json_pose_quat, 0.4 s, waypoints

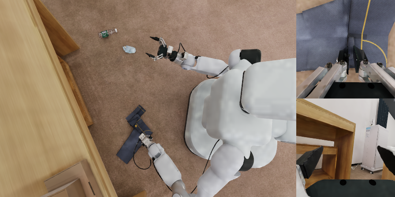R 457 -315 503, 91 -4 42, -9 -99 10, 98. L 392 226 24, 33 -23 -91, -57 -82 -1, 11. Camera 363 163 1441, 3 -17 -98, -98 -19 0
{"right": {"position": [0.457, -0.315, 0.503], "rotation": [0.063, 0.538, 0.018, 0.840], "gripper": 0.098}, "left": {"position": [0.392, 0.226, 0.024], "rotation": [0.060, 0.933, -0.295, 0.198], "gripper": 0.011}}

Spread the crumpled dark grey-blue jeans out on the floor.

{"right": {"position": [0.457, -0.317, 0.504], "rotation": [0.064, 0.538, 0.015, 0.841]}, "left": {"position": [0.391, 0.224, 0.067], "rotation": [0.053, 0.928, -0.297, 0.218], "gripper": 0.000}}
